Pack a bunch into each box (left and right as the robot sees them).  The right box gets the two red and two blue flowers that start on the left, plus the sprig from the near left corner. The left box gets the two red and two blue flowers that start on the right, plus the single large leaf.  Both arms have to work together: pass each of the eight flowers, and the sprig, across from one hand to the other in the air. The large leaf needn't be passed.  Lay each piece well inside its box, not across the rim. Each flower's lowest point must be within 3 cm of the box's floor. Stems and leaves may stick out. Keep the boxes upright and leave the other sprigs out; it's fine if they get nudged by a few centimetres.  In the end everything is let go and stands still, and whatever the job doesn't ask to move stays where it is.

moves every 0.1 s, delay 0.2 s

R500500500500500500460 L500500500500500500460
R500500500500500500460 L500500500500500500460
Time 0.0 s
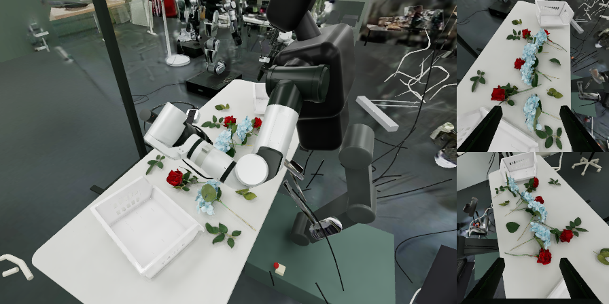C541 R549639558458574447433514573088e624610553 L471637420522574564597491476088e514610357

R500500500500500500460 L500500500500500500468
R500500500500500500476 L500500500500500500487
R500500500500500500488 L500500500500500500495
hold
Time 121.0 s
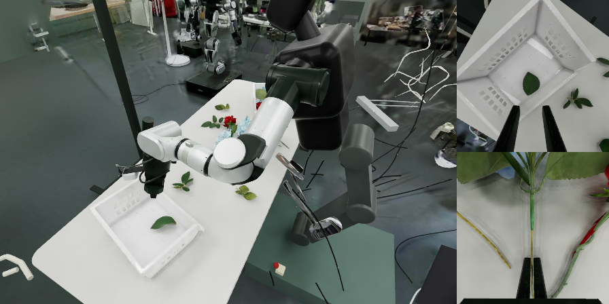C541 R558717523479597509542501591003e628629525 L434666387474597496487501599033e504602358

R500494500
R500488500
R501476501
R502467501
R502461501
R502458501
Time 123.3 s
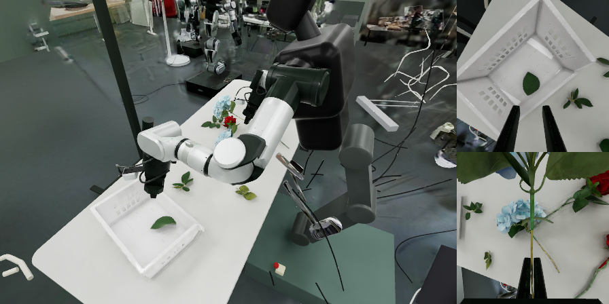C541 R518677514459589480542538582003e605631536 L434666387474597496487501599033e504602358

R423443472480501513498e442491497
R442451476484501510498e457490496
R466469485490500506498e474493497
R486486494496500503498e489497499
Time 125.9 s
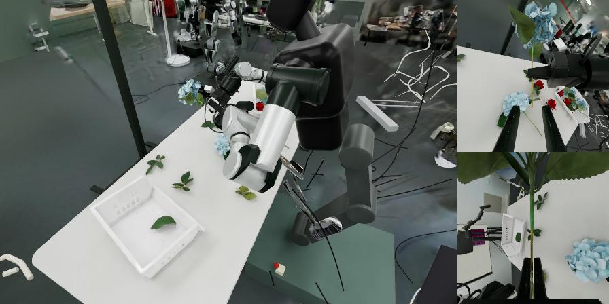C541 R478651500440564452531574560003e576628535 L492645480469546584562443554033e514618365

hold
L495505509e499506508
L486516528501499501500e494517528
L482524544e488523544
L488520540500501500500e489517540
L495509520e494507520
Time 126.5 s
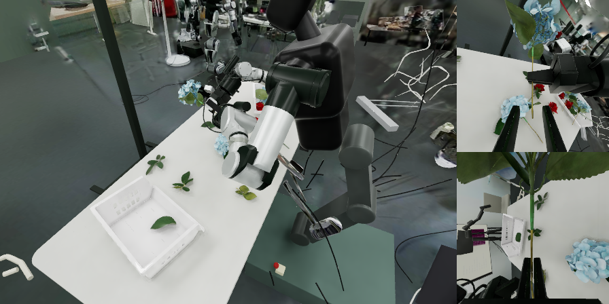C541 R478651500440564452531574560003e576628535 L489649487468545584562442554033e513622370

L498502505
hold
hold
hold
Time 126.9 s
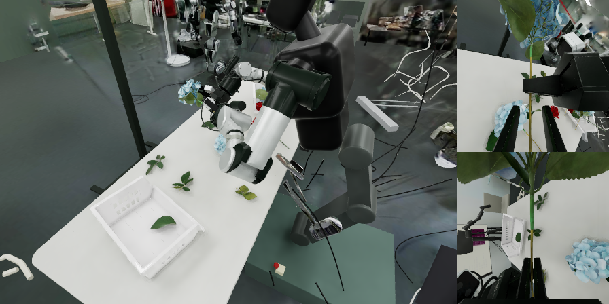C541 R478651500440564452531574560003e576628535 L486652495469545584562442553033e511625379

L499501501500500500468
L499501501500500500468
L500501500500500500482
hold
hold
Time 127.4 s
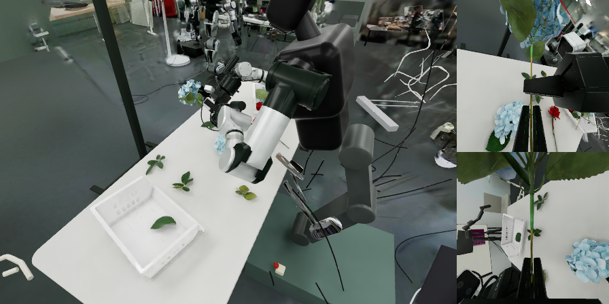C541 R478651500440564452531574560003e576628535 L486652495469545584562443553003e510625379

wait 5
R501499500500500500530
R501498501500500500530
R508489506500500500521
R514480512500500500505
R521469520
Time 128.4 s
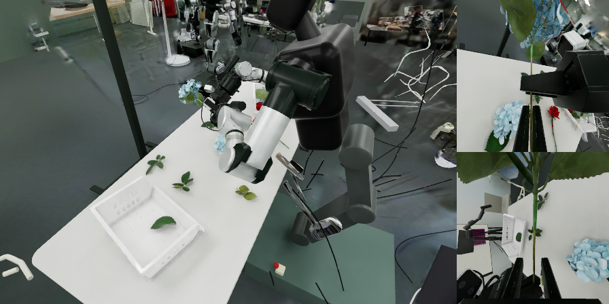C541 R478649499440563452531574559029e576628535 L487652495470544584562442553003e510625379

R527463524
R517477517
R505494507
R501502501
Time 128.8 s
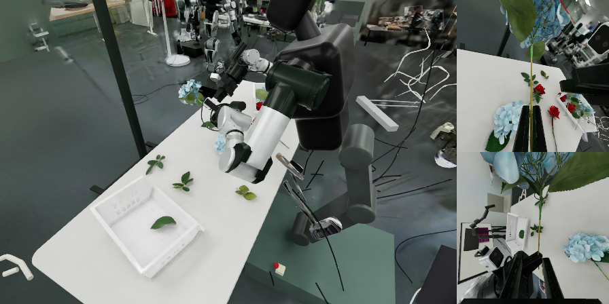C541 R486637506440563451530575559031e580625541 L487652495469544584562442553003e511625379

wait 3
L495500497499497500499e502501500
L483503487499489498499e510505497
L469506471499479495499e522509493
L456511450497468493499e533511490
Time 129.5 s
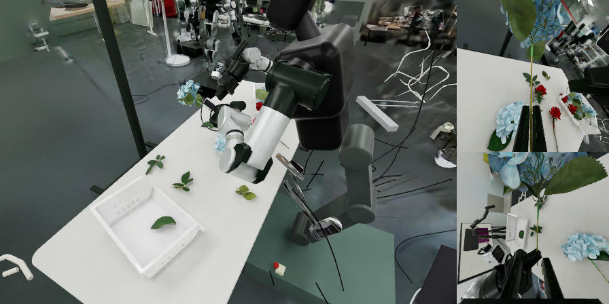C541 R487636507439563452530574559031e581625542 L484653493466546582559443556003e512626378

L448514428497459492499e541512488
L448516404497452492499e548510487
L456516382497447494499e551506487
L471512368496445497499e551502487
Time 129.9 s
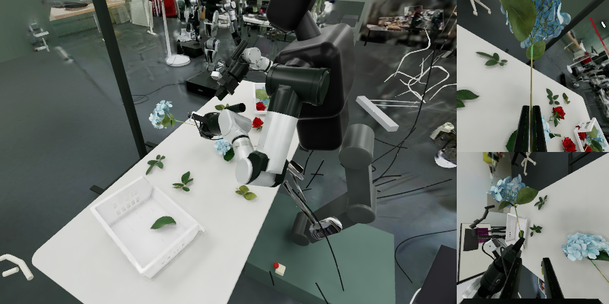C541 R487637507440563452531574559031e581625542 L466658469435553555518441579003e526630375

L489507366495448499499e548498490
L504500379496454501499e542496492
L512496405496464502499e532495494
L511496443497479501499e519496497
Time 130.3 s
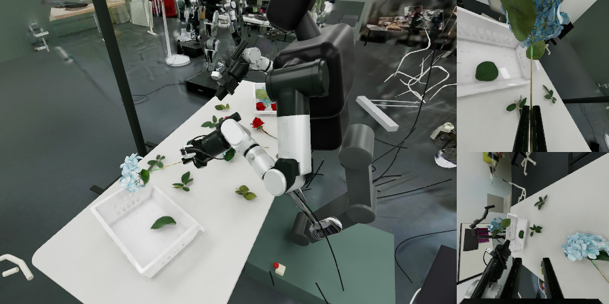C541 R487637507440563452531574559031e581625542 L457662417418557492455446571003e545631370

L505498478499492501499e508498499
L501498496
hold
hold
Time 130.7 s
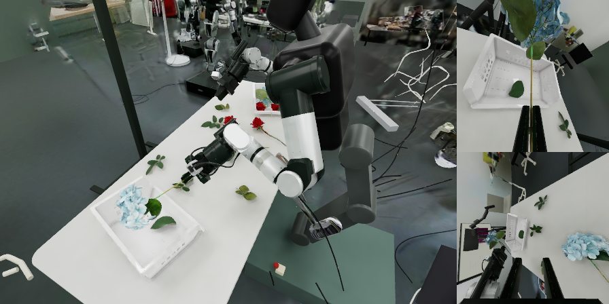C541 R487637507440563452531574559031e581625542 L460661396423555469439447558003e552630369

hold
L499506502501501499499e498500499
L497521505502501499499e494499498
L496541507503501498499e488499496
L497556506503502496499e483498495
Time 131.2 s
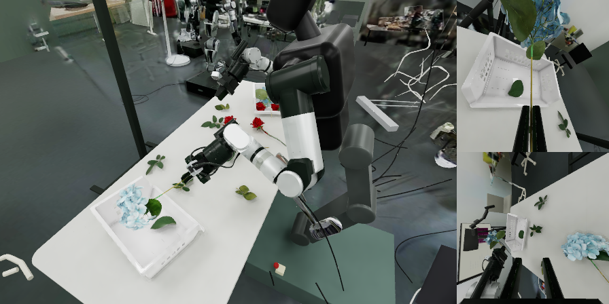C541 R487637507440563452531574559031e581625542 L460663397423556470439446557003e552629369

L499564500503502495499e481497494
L502565492503501495499e481496494
L504558485502500495499e482496495
L504545483501499496499e485497496
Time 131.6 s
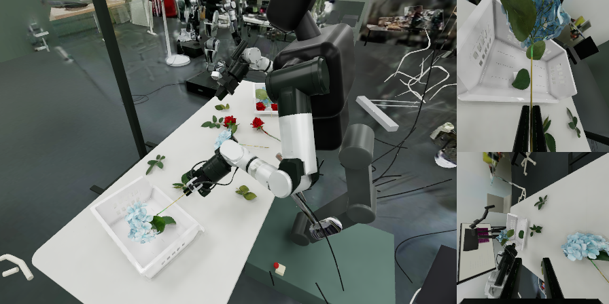C541 R487637507440563452531574559031e581625542 L459685398425561475437445554003e546629367

L501527487e490498498
L499511495e495499499
L498502499
hold
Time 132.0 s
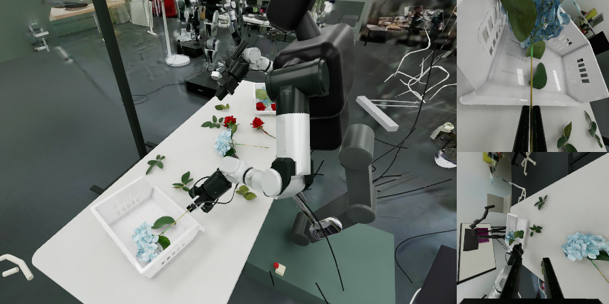C541 R487637507440563452531574559031e581625542 L461701393428565476434447552003e541627365

hold
hold
L500498500500500499530
L501497500500500499530
L508487504500500500521
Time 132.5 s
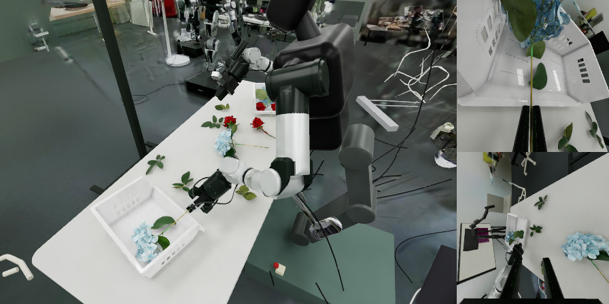C541 R487637507440563452531574559031e581625542 L461701393428565475434447553007e541627365

L516479505500500500505
L512467504
L505458501
L499453500
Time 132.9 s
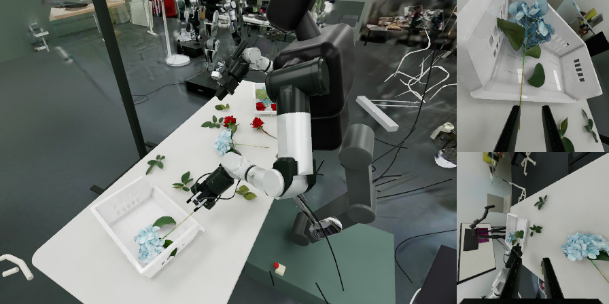C541 R487637507440563452531574559031e581625542 L464694394429566475433447553032e542626363

L500453500
L500453501
L500453501
L500472501
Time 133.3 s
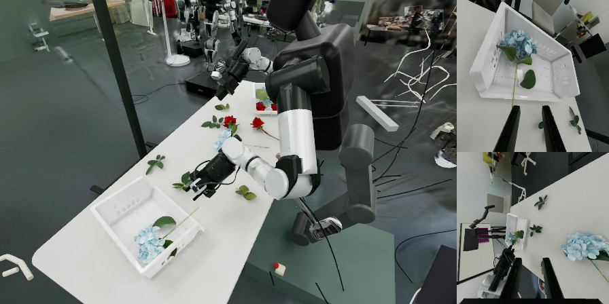C541 R487637507440563452531574559031e581625542 L465676394429566475433448553032e542620357

L500491500
hold
hold
hold
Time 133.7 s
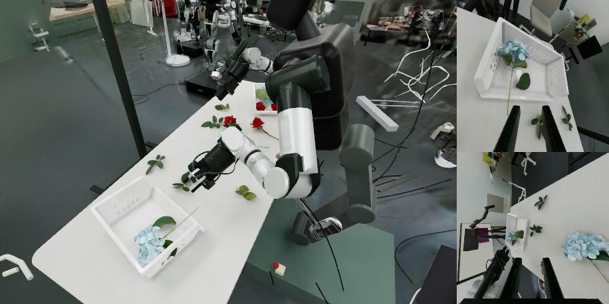C541 R487637507440563452531574559031e581625542 L464667394428565475434447553032e541618354

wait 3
R503506501502499499500e502501500
R510525503509497498500e508504499
R521549506517495496500e518508496
R535567507522491493500e526511494
R548577507525486491500e533511492
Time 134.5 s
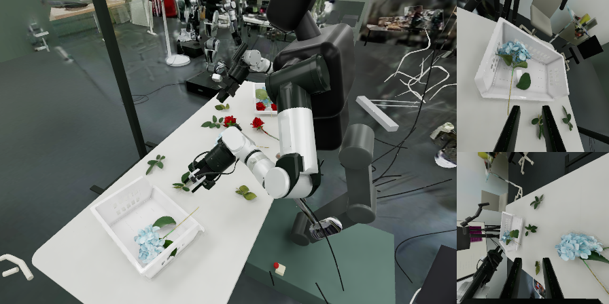C541 R490644508442569456530568567031e584626542 L465667394429565475434447553032e541618354

R558579506527483490500e537511490
R566575504527480489500e540509488
R569565500524478489500e540507488
R567553498520478490500e538504488
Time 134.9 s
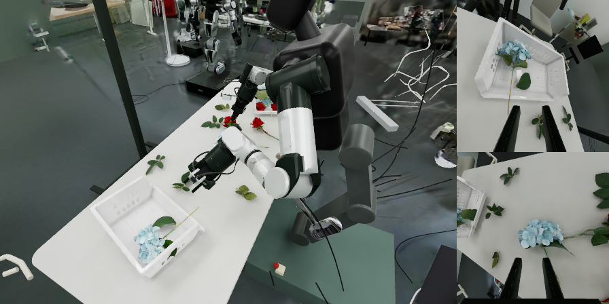C541 R509674512458588477517533593031e596630538 L465667394429565476434447553032e541618354

R559541496517480491500e533502489
R546528495512485493500e525500491
R528515495506491496500e515500494
R512505498502497498500e507500498
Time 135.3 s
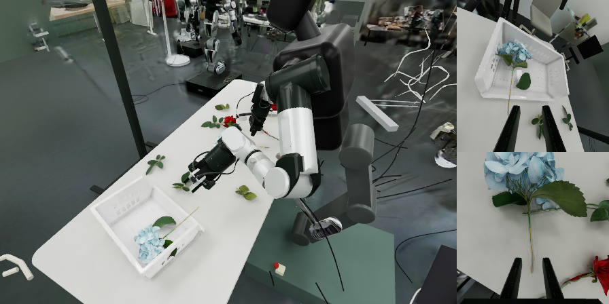C541 R534694512475597494490504599031e609631534 L465667394429565476434447553032e541618354

R502501500
hold
hold
hold
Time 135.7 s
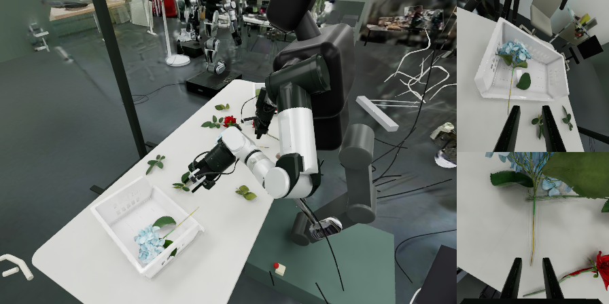C541 R539696512478597496485501599031e612632533 L465667394429565476434447553032e541618354

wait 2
R497505500e498501499
R494520500e495504495
R492537499500501500500e491507490
R492545498e489508487
R495541498e489508487
R497527497e493505491
